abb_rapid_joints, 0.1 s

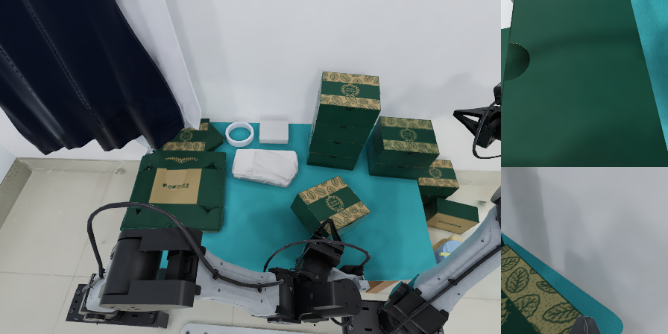R joints -42 123 101 -49 -72 -70, 443 -497 192, 72 63 -30, 66 -75 -1, 0. L joints -89 124 71 15 -67 64, 164 -162 98, 93 -29 -24, -18 23 -96, 63. Camera -84 -34 738, 54 6 -84, 6 -100 -4
T_ROB_R: MoveAbsJ [-42.2,122.8,100.9,-49.1,-71.7,-69.7], vmax, fine, tool0;
T_ROB_R: g_MoveTo 0.0;
T_ROB_L: MoveAbsJ [-88.6,124.4,71.1,15.0,-66.9,63.7], vmax, fine, tool0;
T_ROB_L: g_MoveTo 63.4;

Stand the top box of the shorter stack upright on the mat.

T_ROB_L: MoveAbsJ [-88.7,124.0,70.5,14.9,-68.0,63.7], vmax, fine, tool0;
T_ROB_L: g_MoveTo 61.8;
